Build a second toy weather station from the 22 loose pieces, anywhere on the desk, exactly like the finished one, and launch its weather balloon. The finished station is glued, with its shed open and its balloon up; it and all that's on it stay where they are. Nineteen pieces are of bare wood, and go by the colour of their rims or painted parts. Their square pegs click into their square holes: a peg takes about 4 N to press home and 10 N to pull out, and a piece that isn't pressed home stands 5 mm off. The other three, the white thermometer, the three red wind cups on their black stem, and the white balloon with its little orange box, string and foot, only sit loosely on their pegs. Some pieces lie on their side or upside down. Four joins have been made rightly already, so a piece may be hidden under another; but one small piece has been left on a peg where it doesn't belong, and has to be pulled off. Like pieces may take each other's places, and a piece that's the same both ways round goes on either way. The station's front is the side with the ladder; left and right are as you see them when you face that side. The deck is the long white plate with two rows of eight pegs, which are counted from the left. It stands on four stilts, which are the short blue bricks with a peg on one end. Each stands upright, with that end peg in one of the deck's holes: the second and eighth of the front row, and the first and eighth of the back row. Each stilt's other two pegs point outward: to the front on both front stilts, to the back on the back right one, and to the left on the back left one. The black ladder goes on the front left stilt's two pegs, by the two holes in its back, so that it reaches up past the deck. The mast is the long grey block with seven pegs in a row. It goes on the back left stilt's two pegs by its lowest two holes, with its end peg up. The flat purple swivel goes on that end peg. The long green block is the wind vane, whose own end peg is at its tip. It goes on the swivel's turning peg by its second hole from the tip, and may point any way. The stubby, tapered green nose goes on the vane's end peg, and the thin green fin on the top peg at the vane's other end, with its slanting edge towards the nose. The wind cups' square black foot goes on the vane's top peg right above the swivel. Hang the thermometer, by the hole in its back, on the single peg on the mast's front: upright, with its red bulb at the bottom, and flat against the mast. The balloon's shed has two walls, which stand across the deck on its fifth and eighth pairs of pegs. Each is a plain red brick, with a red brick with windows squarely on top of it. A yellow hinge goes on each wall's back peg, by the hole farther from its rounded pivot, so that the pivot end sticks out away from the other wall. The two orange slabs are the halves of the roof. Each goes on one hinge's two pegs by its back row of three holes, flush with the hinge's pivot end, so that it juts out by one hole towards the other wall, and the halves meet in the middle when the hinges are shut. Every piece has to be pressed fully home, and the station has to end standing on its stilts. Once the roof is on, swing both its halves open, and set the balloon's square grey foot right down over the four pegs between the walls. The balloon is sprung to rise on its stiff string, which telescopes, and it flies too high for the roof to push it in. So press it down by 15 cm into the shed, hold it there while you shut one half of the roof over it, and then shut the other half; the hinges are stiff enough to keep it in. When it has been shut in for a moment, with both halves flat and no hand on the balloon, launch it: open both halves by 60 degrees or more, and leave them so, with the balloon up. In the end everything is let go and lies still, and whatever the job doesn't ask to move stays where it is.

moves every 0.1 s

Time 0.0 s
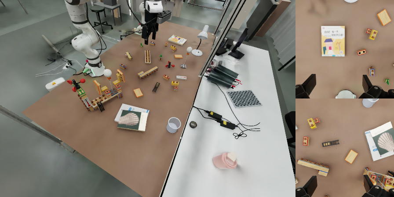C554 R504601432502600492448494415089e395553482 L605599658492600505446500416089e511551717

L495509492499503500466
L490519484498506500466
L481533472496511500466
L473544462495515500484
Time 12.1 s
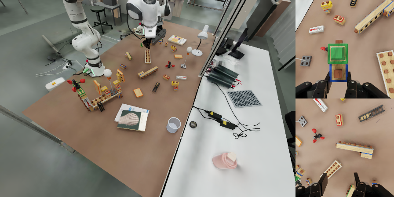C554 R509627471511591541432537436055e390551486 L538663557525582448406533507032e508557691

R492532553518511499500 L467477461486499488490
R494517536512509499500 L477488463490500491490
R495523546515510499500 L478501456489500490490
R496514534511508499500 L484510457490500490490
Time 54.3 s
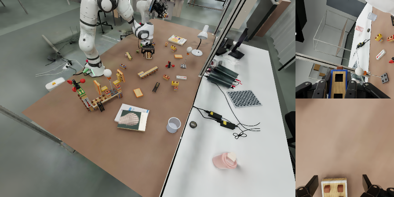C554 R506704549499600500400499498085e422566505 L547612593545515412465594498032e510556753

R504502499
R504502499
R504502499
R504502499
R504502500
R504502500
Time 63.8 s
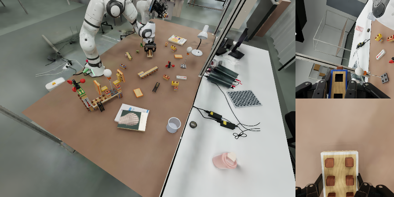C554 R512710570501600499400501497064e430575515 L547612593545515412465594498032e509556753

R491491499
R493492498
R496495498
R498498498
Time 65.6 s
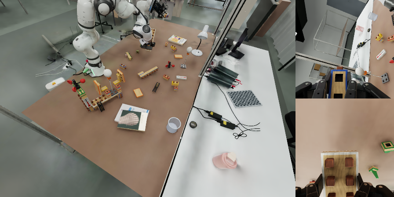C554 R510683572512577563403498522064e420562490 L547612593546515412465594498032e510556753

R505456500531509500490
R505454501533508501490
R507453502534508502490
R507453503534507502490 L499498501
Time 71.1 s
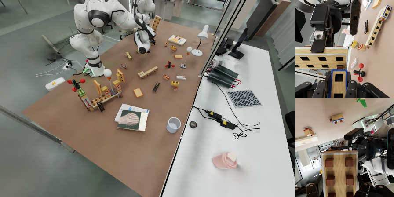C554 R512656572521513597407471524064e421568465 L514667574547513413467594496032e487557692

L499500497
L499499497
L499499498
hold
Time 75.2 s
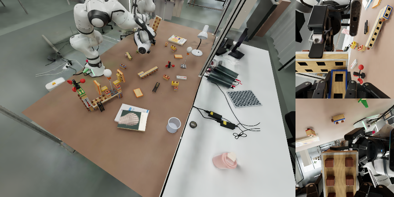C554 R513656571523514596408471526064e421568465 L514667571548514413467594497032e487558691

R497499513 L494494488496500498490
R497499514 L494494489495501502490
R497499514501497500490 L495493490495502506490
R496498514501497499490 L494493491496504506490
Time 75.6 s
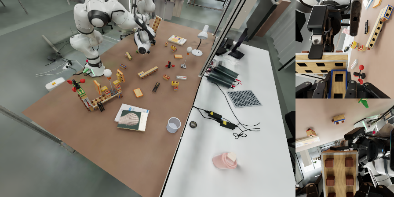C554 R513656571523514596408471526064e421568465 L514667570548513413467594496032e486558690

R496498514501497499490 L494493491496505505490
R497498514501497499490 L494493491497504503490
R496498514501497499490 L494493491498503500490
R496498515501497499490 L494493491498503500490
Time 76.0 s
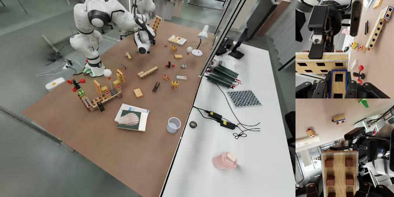C554 R513656571523514596408471526064e421568465 L514668570548513413466594495032e486558690

R496498515501497499490 L494493491498503500490
R496498515501497499490 L494493491498503500490
R496498515501497499490 L494493491498503500490
R496498515501497499490 L494493491498503500490
R496498514501497500490 L494493491498503500490
R496498514501497500490 L494493491498503500490
R496498514501497500490 L494493491498503500490
R496498514501497500490 L494493491498503500490
R496498514501497500490 L494493491498503500490
R496498514501497500490 L494493491498503500490
R496498514501497500490 L494493491498503500490
R496498514501497500490 L494493491498503500490
R497499511 L496494493498502500490
R498499508501499500490 L497496495
R499500505 L498497497499501500490
R499500504 L498498497
R499500501500500500490 L499499499
R499500498 L500500502500500500490
R499500496 L501501503
R499500496 L501501503
R499500496 L501501503
R499500496 L501501503
R499500496 L501501503
R499500496 L501501503
R499500496 L501501503
R499500497 L500500503
R498499499 L499500503
R498499499 L499500503
R498499499 L499500503
R498499499 L499500503
R498499499 L499500503
R498499499 L499500503
L499500503
L499500503
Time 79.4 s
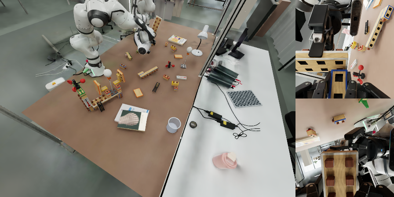C554 R513656570523513596408471526064e421567465 L514668570548513413466594496032e486558690

L500500503
L500500503
L501500503
L501500503
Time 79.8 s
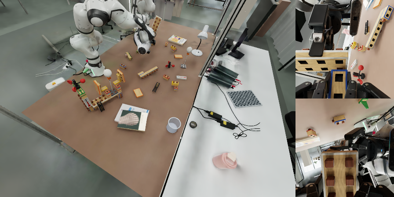C554 R513656570523514596408471526064e420567466 L514668570548513413466594495032e486558690

L501500503
L501500503
R501500500 L500500498499499501490
L499499494498499501490
R501501501 L499499493498499501490
R501501503 L498498490497499501490
R500501506 L498498488496499501490
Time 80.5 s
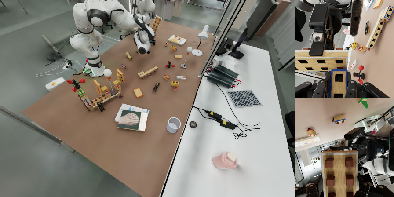C554 R513656570523513596408471526064e420567466 L514667570548512413466594495032e486558690

R500502507 L497497486497500500490
R501503508500499500490 L497497485498502500490
R501503509 L498498484498500498490
R501503510 L497497482498498496490
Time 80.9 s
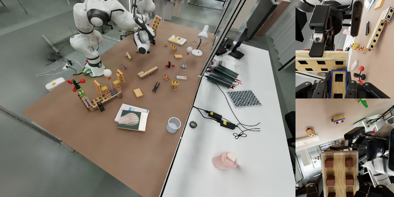C554 R513656571522513597408471525064e420567466 L514667570548512413466594494032e486558689

R501503510 L498497482497497496490
R501503510 L498497482496496497490
R501503510 L498497483496498502490
R501503510 L498497483496500507490
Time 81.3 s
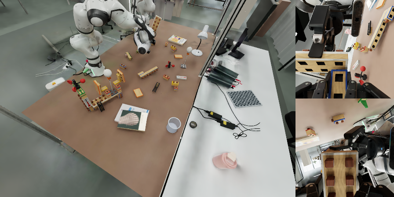C554 R513656571522513597408471525064e420567466 L514667570549510413466594492032e485559688

R501503510 L498497484497502507490
R501503509 L498496484498504504490
R501502508 L499495483499502501490
R502501507 L499494483499500498490
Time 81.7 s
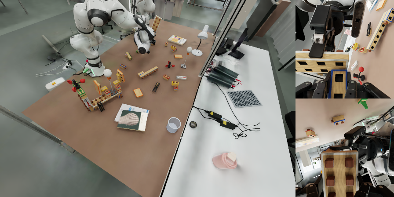C554 R512656571522514596408471525064e420567466 L513668570548510413464593491032e485559688

R502500507 L499494483
R502500507 L499494483
R502500507 L499494482
R502500507 L499494482
R502500507 L499494482
R502500507 L499494482
R502500507 L499494482
R502500507 L499494482
R502500507 L499494482
R502500507 L499494482
R502500507 L499494482
R502500507 L499494482
R502500507 L499494482
R501500505 L499495487499500499490
R501500504 L500496490
R501500502 L500498493
L500498494
R500500500500500500490 L500499497500500500490
R500500498 L501500500
R499500496 L501500502
R499499496 L501500502
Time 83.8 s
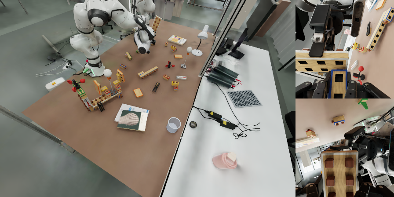C554 R513657571522515596408471526064e420567466 L514668570548510413464593491032e485559688

R499499496
R499499496
R499499496
R499499496
R499499496
R499499496
R499499496
R499499496
R499499497
R499499498
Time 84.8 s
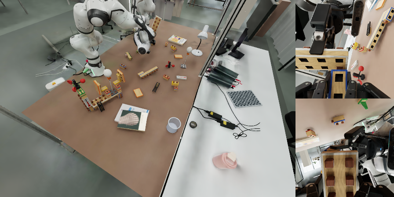C554 R512656570522514597408471525064e420567466 L514668571548510413464593491032e485559688

hold
L500498499
R500503500 L499497498
R500504500 L499497497
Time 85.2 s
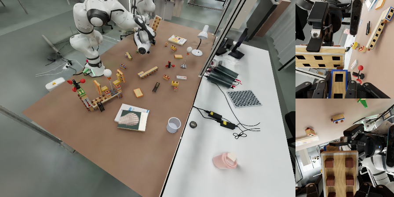C554 R512655571522513597407471525064e420567465 L514669571548511413464593492032e485559688

R500504500 L499497498
R500504500 L499497498
R500504500 L499497498
R500504500 L500496500500501499490
R500504500 L501495502500501498490
R500504500 L502495504
R500503500 L503496506
R500502500 L503496505
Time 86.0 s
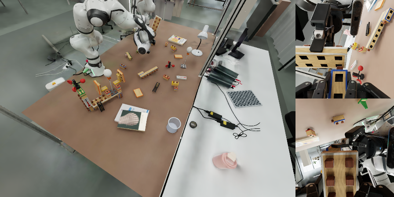C554 R512656570522514597408471525064e420567466 L513668572547511413464593492032e486559689

L503495503
L503495501
L503495499500500497490
L503495498500500497490
L503496497500500497490
L503495496500500497490
L502495495500500497490
L502495494500500497490
L502495494
L502495493
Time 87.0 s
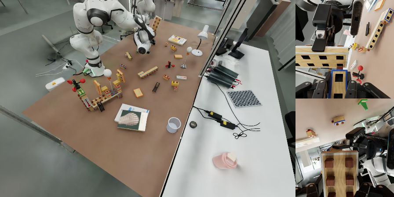C554 R512656570522515596408471526064e420567466 L513668573547511413464593492032e486558690

L502495493
L502495492
L502495492
L502495492
L502495492
L502495491
L502496492
L503498494
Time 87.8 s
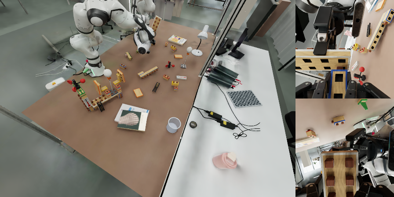C554 R512656570522515596408471526064e420567466 L513667571547510412465593492032e486558690

L503500496
L503500497
L503500497
L503500497
L503499497
L502499497
L501499497
L500500497
L499500497
L499500497
L499501497
L499501497
L499502497
L499502497
L500502497
L500502496
L501502496
L501502496
L501501496
L501501496
L501500496
L500500496
L499500496
L499500495
L499500494
L499500494
L499500494
L499500494
L499500494
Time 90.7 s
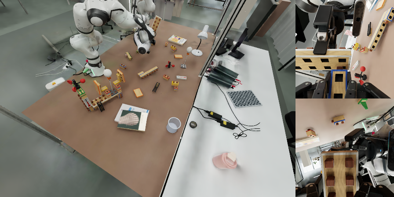C554 R512656570522514596408471525064e420567466 L514666571548510413466594492032e486558690

L498500494
L498501494
L498501495
L498501495
L498501495
L498501495
L498501495
L498501495
R499500502 L498501495
R499500502 L498500496
R499500502 L498500496
R499500502 L498500496
R499500501 L498499492499500500490
R500500500 L498498489498501500490
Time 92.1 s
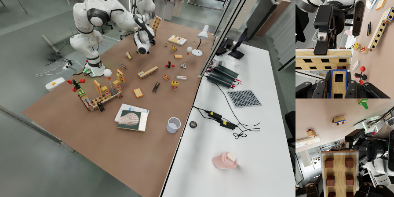C554 R513657570523514596408471526064e420567466 L514667570548510413466594492032e486558689

R500501502 L497497486
R500500506 L496496485496501500490
R499500508 L495495484497503500490
R498500511 L494493484497505500490
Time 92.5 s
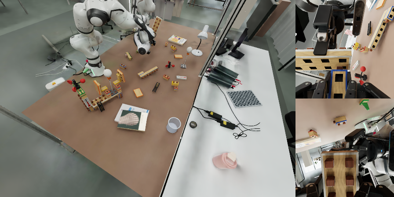C554 R513657569523515596408471527064e420567466 L515667569548510413467594492032e486559688

R497499514 L493492483497503498490
R497499516501498500490 L492491482497500496490
R496499516 L491491483495498497490
R496499516 L491491484494496498490
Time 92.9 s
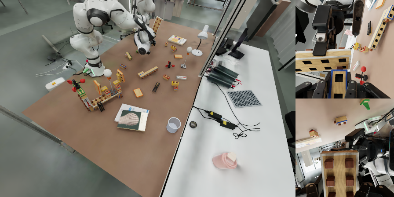C554 R514657568524515596408471527064e420567466 L515667568548509413468594492032e486559688

R495499517 L491491485493499504490
R495500518 L491491486493502509490
R494500518501497500490 L491491488494505508490
R494500517 L492490488495507505490
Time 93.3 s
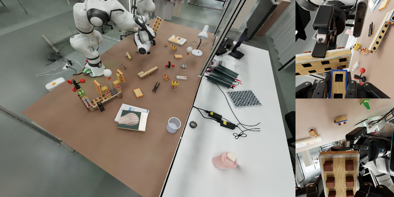C554 R514657568523515596408472527065e420567466 L515667567548509413463592490032e485560687

R495500516 L493490489497505500490
R495500515 L493490491498501497490
R495500514 L494490492498500497490
R496501512 L494490492498500497490
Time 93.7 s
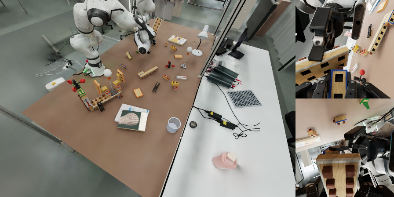C554 R514656570523515596408472526065e420567466 L514667567546509412464593491032e485560687

R496502511 L494490493497500498490
R496502510 L494490493497500499490
R496503509 L495491494497500499490
R496503508 L495491494497500499490
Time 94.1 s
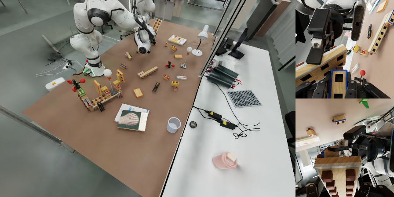C554 R513656571522514596407472525065e420567467 L514667566546509412465593491032e485560687

R496504506 L495492495497500499490
R497504505 L496492495497500499490
R497504505 L496492495497500499490
R497504505 L496492495497500499490
R497504505 L496492496497500499490
R497504505 L496492496497500499490
R497504505 L496492496497500499490
R497504505 L496492496497500499490
R497504505 L496492496497500499490
R497504505 L496492496497500499490
R498503503 L497494497498500499490
R499502502500500500490 L499497498499500500490
R499502501 L499498498
R499501499 L500499501
R499500496 L501501503500500500490
R499500496 L501501503
R499500496 L501501503
R499500496 L501501503
R499500496 L501501503
R499500496 L501501503
R499500496 L501501503
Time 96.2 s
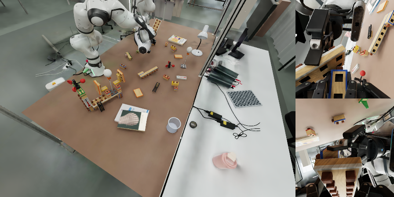C554 R513655571522514597407472525064e420567467 L514667566546509412465593491032e485560686

R499500497 L501501504
R499501497 L501502504
R499501497 L501502504
R499501497 L501503504
R499501497 L501503504
R499501497 L501503504
R499502497 L501503504
R500502498 L501503505
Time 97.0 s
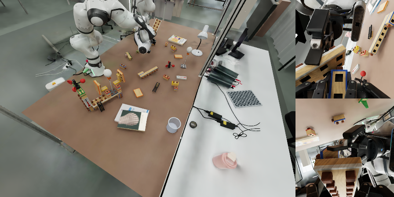C554 R513655571522514597407472525064e420567466 L514666565546509412465593491032e485560686

R500501498 L501503505
L501503505
L501503505
L501502502
L500500499
L499502502
L498504504
L496508509
L495512515
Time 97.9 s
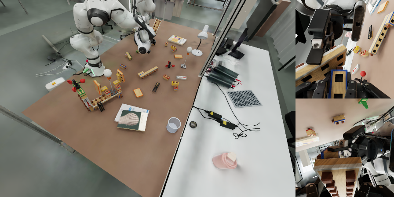C554 R513656570522514597407472525064e420567466 L513667566546508412465593491032e485560687

L493517522
L492522529
L495523526500497507490
L499522522500495513490
